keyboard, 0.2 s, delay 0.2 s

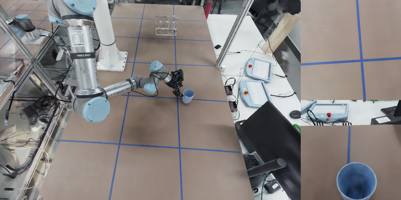R 235 890 693, 66 75 -4, -6 0 -100, 88. L 237 763 1936, 12 99 7, -13 9 -99, 88. Camera 1018, 0 82 57, 100 0 0

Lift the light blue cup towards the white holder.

R> d14 f15
